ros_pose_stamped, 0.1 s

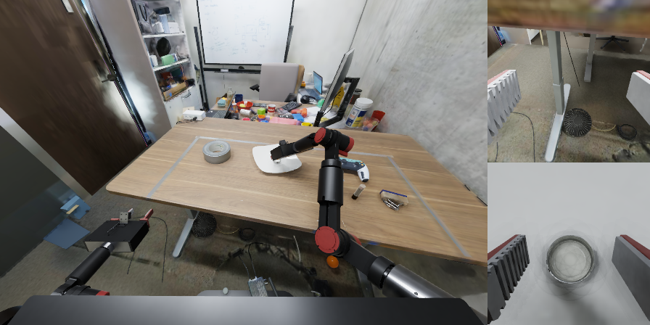R 692 -158 47, 62 24 -75, 37 -93 0, 55. L 441 409 -39, 94 0 -35, 0 -100 -1, 70. Base. Camera 104 0 514, 75 1 -66, 1 -100 -1
right_pose: {position: {x: 0.6917, y: -0.1583, z: 0.0468}, orientation: {x: -0.918, y: -0.175, z: -0.351, w: 0.065}}
right_gripper: {position: 0.0555}
left_pose: {position: {x: 0.4413, y: 0.4093, z: -0.0395}, orientation: {x: -0.821, y: 0.004, z: -0.571, w: 0.005}}
left_gripper: {position: 0.0700}
base: {forward: 0.0000, left: 0.0000, turn_left: 0.000}

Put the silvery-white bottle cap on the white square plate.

right_pose: {position: {x: 0.6884, y: -0.1594, z: 0.0582}, orientation: {x: -0.918, y: -0.175, z: -0.351, w: 0.066}}
right_gripper: {position: 0.0559}
left_pose: {position: {x: 0.4412, y: 0.4095, z: -0.0396}, orientation: {x: -0.821, y: 0.004, z: -0.571, w: 0.004}}
